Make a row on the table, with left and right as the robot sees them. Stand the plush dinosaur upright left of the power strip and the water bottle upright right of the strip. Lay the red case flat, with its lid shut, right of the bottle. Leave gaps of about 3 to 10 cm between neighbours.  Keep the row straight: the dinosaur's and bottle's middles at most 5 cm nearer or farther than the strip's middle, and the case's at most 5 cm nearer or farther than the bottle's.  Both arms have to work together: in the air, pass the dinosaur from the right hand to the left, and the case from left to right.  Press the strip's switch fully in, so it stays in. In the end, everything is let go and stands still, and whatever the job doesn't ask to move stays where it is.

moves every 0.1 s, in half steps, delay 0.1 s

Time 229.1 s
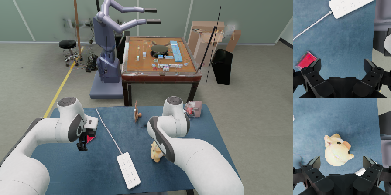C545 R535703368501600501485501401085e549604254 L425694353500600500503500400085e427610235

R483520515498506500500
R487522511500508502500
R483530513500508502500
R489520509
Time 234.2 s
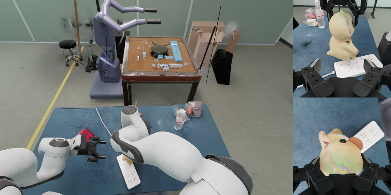C545 R483716363499600500475500403077e542602272 L447719355587546518520502402085e407605261

R468500498 L513516509503498478500e534492594
R484500501 L508508507503498488500
R484502499 L506506504503498490500
R484500499 L508504503503498488500
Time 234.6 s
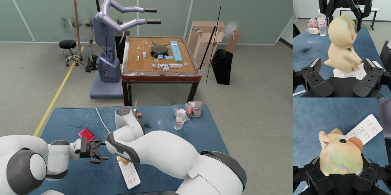C545 R477716362499600500475500403077e541602274 L450722356592533521521501402085e411603278

R480500499 L506512500501500488500
R484500499 L506514504501500490500
R486500499 L506506506503498490500
R484500499 L506508502503498490500
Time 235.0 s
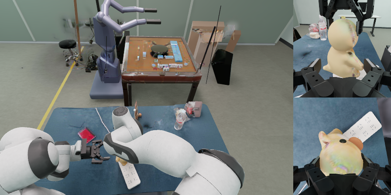C545 R474716361499600500475500403077e540602275 L451724357594526522522500403085e415604287

R484500501 L506508502503500492500
R492500501 L504504504
hold
hold
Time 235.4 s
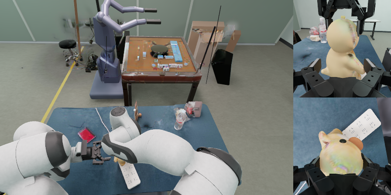C545 R472716361499600500475500403077e540602277 L452725357595521522522500403085e419605295

hold
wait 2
L524502504
L548506509
L563508512
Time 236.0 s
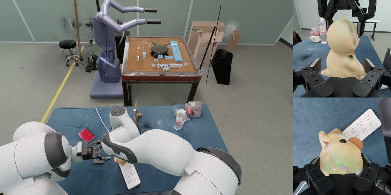C545 R472716361500600500475500403077e540602277 L453725357595521522523501403085e419605294

L555506514
L530502508
L526502506
L528500506
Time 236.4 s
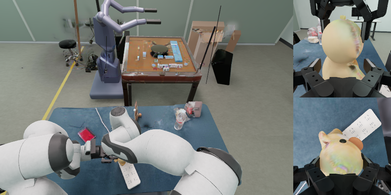C545 R472716361500600500475500403077e540602277 L464726359595521522523500403085e422605295

L532502506
L526502506
L512500505
L512500503
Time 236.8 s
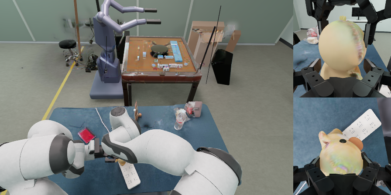C545 R472716361500600500475500403077e540602277 L469726360595521522523501403085e423605295

L514500505
L518502505
L516502505
L514502505
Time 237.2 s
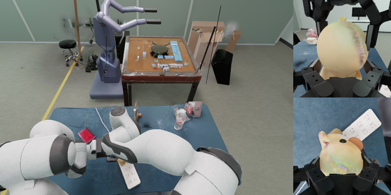C545 R472716361500600500475500403077e540602277 L472725361595521522523501403085e424605295

L510502503498500500460
L506502502498500500460
L502502502500500500460
R496500500 L502502500500500500460
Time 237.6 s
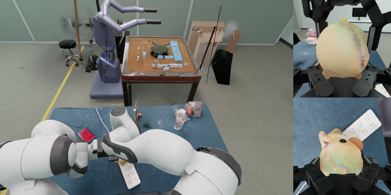C545 R472716361500600500475500403077e540602277 L473725361595521522523500403071e425605295

R494498498 L502502500500500500460
R496498498 L502502500500500500460
R496498500 L502502500500500500460
R496498500
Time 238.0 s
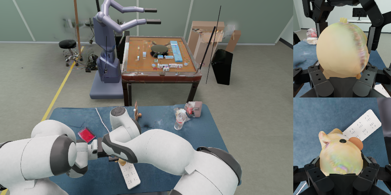C545 R472716361500600500475500403077e540602277 L473725361595521523523500403069e425605295

R496498500
R496498500
R496498498500498500514
R496498498500498500508
R496498498500498500508 L504502500
L504502500
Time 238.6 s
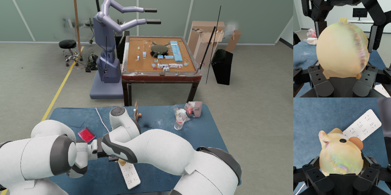C545 R472716361500600500476500403081e540602277 L473725361595521523524500403069e424605295

R504472498
R504444500
R504426500
R521438509
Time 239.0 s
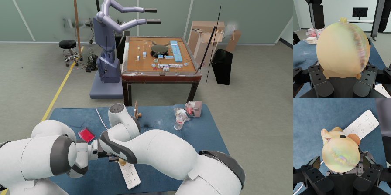C545 R471710361500600500476500403085e540602274 L473726361595521523523500403069e425605295

R539452523
R535468522498498500500
R535484522 L478502493
R539502523500496500500 L457504483
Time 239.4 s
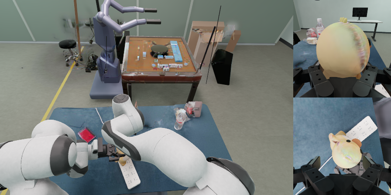C545 R476698365500600500477500403085e542602270 L473726361595521523523500403069e424605295

R556506536 L441504478
R556504538500496500500 L445502476
R550502533 L451502477
R550504531500496498500 L449502477
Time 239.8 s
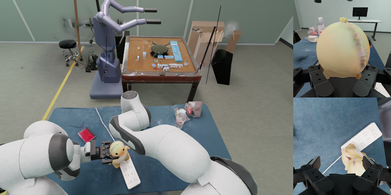C545 R486699371499600500479500402085e543602271 L463727358595521523524500403069e422605295

R552504533 L447502477
R550504533500496500500 L447502477
R550504535500496500477 L449502477
R552504537500496500477 L447502479
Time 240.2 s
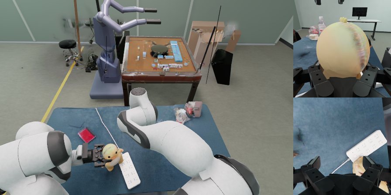C545 R496699377500600500482500402083e544602273 L452728353595521523524500403069e419605296

R552504535500496498480 L447502479
R550502533500496498489 L449502477
R550502533 L449502477
R550502535500496500500 L449502477
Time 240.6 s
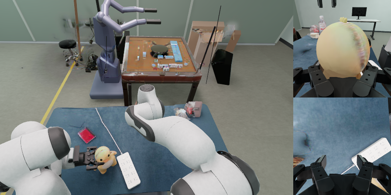C545 R506699384500600500484500401062e545602276 L442728349595521523524500403069e418607299

R552504535 L447504479
R552504533500496500500 L449506479
R550504533 L451514479
R550504533500496500500 L455520479
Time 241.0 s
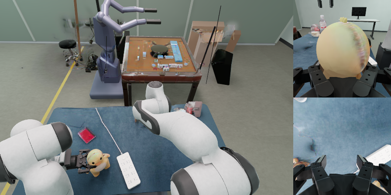C545 R514700390500600500486500401062e545602280 L432729346595521523524500403068e417609304

R550504535 L475536488
R552504535500496498500 L492546495
R552504533 L502540500e493534550
R550504533500496500500 L500526500e488522527
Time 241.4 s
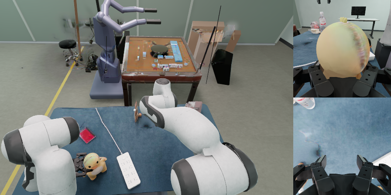C545 R525700398500600500489500401062e547602285 L427738343595521522523499403068e417616318

R552504533 L496506502
R552502535500496500500 L496504498
R550504533 L500504498
R550504533500496498500
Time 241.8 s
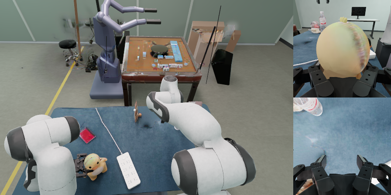C545 R535700405499600500491500400062e548603290 L426739343595520523523500403068e415619321

R554504532
R552502531498496500500
R552502531
R552502533500496500500
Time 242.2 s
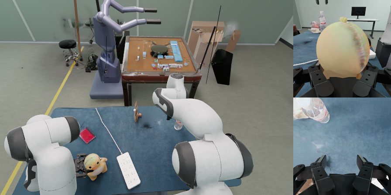C545 R545701411499600500494500400062e550604296 L426739343595521523523500403068e415619321

R552504533
R550504531500496498500
R550504533
R552504533498496500500
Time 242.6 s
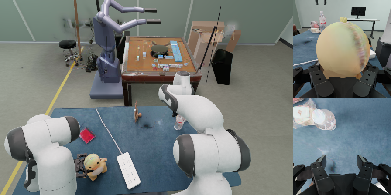C545 R555701418500600500496500400062e552606302 L426740343595521523523500403068e415619321

R554502532
R552502531498496500500
R548502531
R548504531500496500500
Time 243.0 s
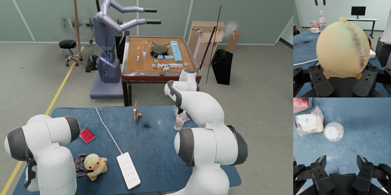C545 R565702425500600500499500400062e554609309 L426740343595521523523500403068e415619321

R535502518
R529502514
R525502514
R531504520498498500500
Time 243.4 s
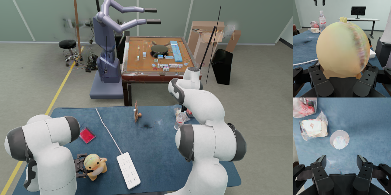C545 R571702429499600500500500400062e556611313 L426740343595521523523500403068e415619321

R525506514
R515506509
R512508505
R516512505500498500500
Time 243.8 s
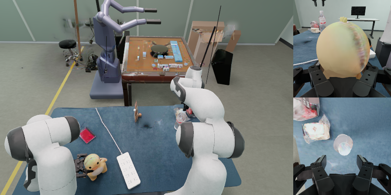C545 R575703432499600499501499400062e557613316 L426740343595521523523500403068e415619321

R516514507
R514512505
R514512505
R512508505
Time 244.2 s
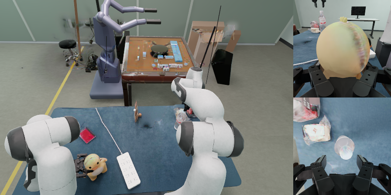C545 R577705433499600499502499400062e558614318 L426740343595521523523500403068e415619321

R510506503
R506502500
R504502498
R504502498
R504502498
R504502498
R504502498
R504500498
hold
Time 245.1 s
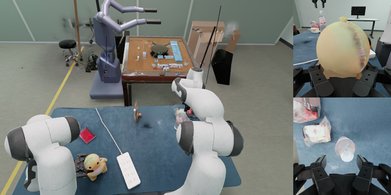C545 R578706434499600499502499400062e558615319 L426740343595521523523500403068e415619321

hold
hold
hold
R497516486 L500500500500500500518
R494532474 L500500500500500500518
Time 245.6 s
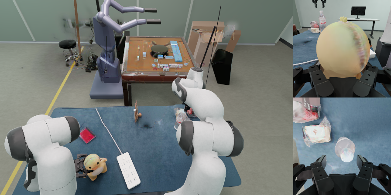C545 R578706433499600499502499400062e558614318 L426740343595521523523500403068e415619321

R495550478 L500498500500500500518
R498554494 L500498502502500500511
R500546504 L478498497
R500538504 L458498493
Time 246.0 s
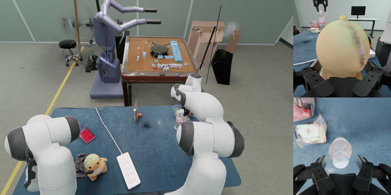C545 R577716430499600499502499400062e558614318 L426740343595521523523500403085e415619321

R500516502 L443496490
R498504502 L445494490
R500498502500500500460 L449496491
R500500500500500500460 L449498491
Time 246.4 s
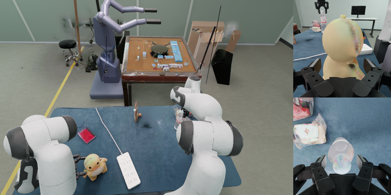C545 R577719430499600500502500400060e558615319 L416740340595521523523500403085e411622324

R500500500500500500460 L448500503502506504500
R500500500500500500460 L449500517503510510500
R493472491500500500460 L463500540503514518500e507486484
R485444481500500500463 L479504547503514522500e517476479
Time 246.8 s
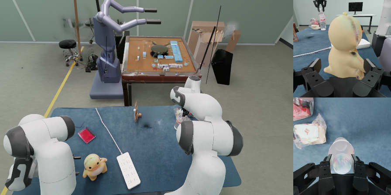C545 R577719430499600500502500400037e558614318 L405741342595527519518503402085e408624325

R485442481500500500464 L494500536503510516500
R480466473500500498464 L494500538505510518500
R474502462 L485506545507514522500
R465506454 L484502561506518528500
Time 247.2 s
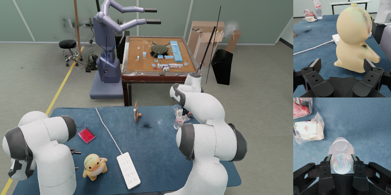C545 R574712425499600499502499400036e556611312 L402742350591540511509508401085e412621323

R463490451 L486500561504518526500
R469486454 L484504555504516526500
R471496454 L483504553504516526500
R469498456 L484502557506516528500
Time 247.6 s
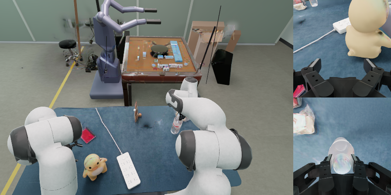C545 R566712414500600499502499400036e554607303 L399743362582557501493513401085e418619321

R467494456 L486502557506516528500e517492491
R467492454 L484502555506516526500
R467494454 L482502557504516526500
R467494456 L484504559504516526500
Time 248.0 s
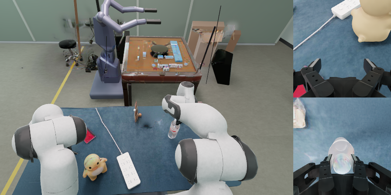C545 R559712405500600499502499400036e552604295 L395745373568573495477514404085e422618321

R467494458 L486506559504518526500
R467492456 L484508557504516526500
R467494454 L482504557506516526500
R467494456 L484504557506516526500e514506507
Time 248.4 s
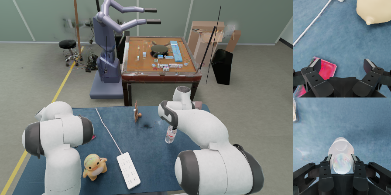C545 R552712395500600499502499400036e550602285 L392746385551586490462512408085e428620323

R467494456 L486504557506516526500
R467494456 L482506559504516528500
R465494456 L482504557504516528500
R465494456 L484504559506516526500
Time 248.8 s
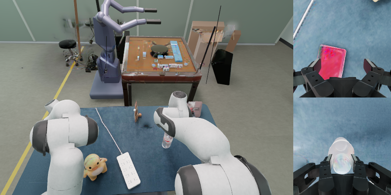C545 R546712386500600499502499400036e549601277 L389747395534594489450508414085e431622325

R467494458 L484504557506516526500
R467494456 L480504557506516526500
R467494456 L482504559506516528500
R465494454 L484510557506514526500
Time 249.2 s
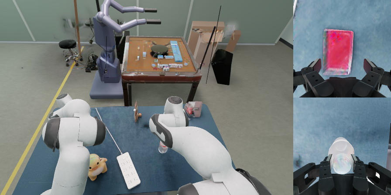C545 R539712375500600499502499400036e548602266 L385749409510599491437499422085e438627330

R467494454 L485516553504514524500e517528523
R467492456 L488536535503508516500e502530524
R465494456 L495550520502502506500
R465494456 L496534504
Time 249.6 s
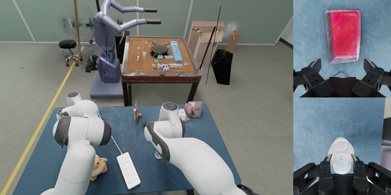C545 R532712365500600499502499400036e548604256 L383754417494600493431491428085e441632334

R465494456 L500508506
R467492456 L503490508
R465492454 L502494502
R465496454
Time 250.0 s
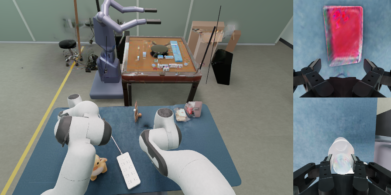C545 R525712356500600499502499400036e549606247 L382757418494600493431491428085e441634335

R465498454
R476516468
R483532481
R494532498
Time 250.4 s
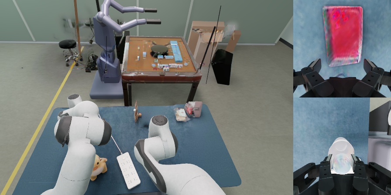C545 R519715347500600499502499400036e550609240 L382757418494600493431491428085e441634335

R496520504
R496500506
R496498504
R496498504502500500524
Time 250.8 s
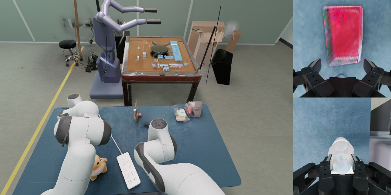C545 R519719347500600499502499400036e550608242 L382757418494600493431491428085e441634335

R496496504502500500524
R498496504500500500524
R498498500500500500518
R500476500500500500509
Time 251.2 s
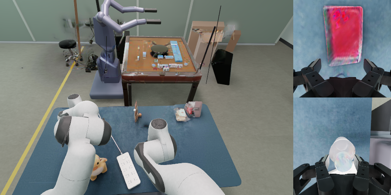C545 R518719347500600500502500400054e550609241 L382757418494600493431491428085e441634335

R500458502
R500450500
R502472498
R502484500
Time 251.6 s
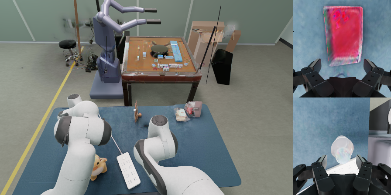C545 R518712347500600500502500400059e551610238 L382757418495600493431491428085e441634335

R502480500
R502474500
R502478500
R502486500
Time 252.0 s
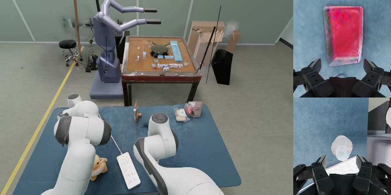C545 R518708347500600500503500400059e551611236 L382757418495600493431492428085e441634335

R502486502e490502495
R502482500e490504493
R502482500
R500490498
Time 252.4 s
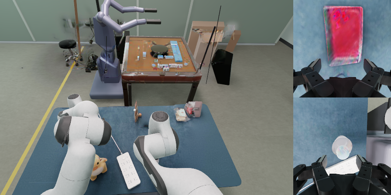C545 R518705347500600500502500400059e551612235 L382757418495600493431492428085e441634335

hold
hold
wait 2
L490516501500496500500
L482530501500492500500
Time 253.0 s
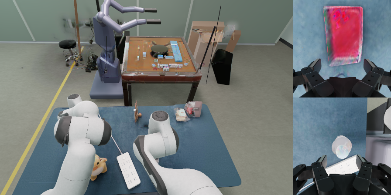C545 R518704347500600500502500400059e551612234 L382757418495600493432492427085e440635336

L482530501500494502500
L494524502
L504518504
L500516502
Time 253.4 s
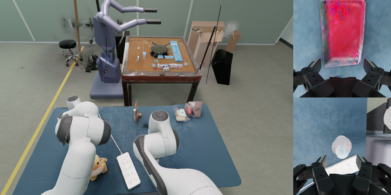C545 R518704347500600500502500400059e551612234 L380762418495600493434491425085e439638338

L496516500
L498512502
L496512498502500498500
L492512495
